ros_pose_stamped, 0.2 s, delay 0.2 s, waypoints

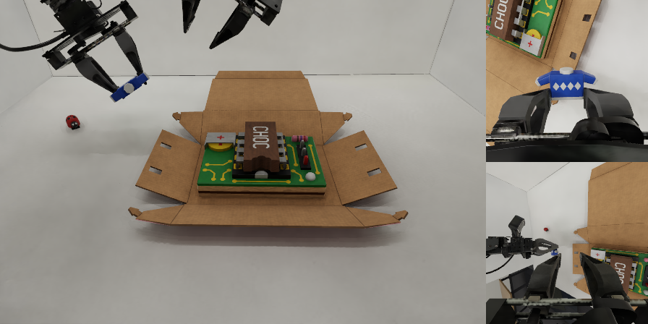R 367 66 213, 28 53 -80, -3 -83 -55, 38. L 363 199 134, -8 -49 -87, -32 84 -44, 37. Camera -110 -3 320, 80 2 -60, 2 -100 -1
right_pose: {position: {x: 0.3670, y: 0.0660, z: 0.2132}, orientation: {x: -0.948, y: 0.054, z: -0.131, w: 0.284}}
right_gripper: {position: 0.0377}
left_pose: {position: {x: 0.3626, y: 0.1992, z: 0.1339}, orientation: {x: 0.149, y: -0.956, z: 0.242, w: 0.077}}
left_gripper: {position: 0.0373}

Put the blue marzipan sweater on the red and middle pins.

right_pose: {position: {x: 0.3660, y: 0.0677, z: 0.2119}, orientation: {x: -0.938, y: 0.067, z: -0.187, w: 0.284}}
right_gripper: {position: 0.0367}
left_pose: {position: {x: 0.3915, y: 0.1304, z: 0.1548}, orientation: {x: 0.414, y: -0.807, z: 0.368, w: 0.204}}
left_gripper: {position: 0.0200}
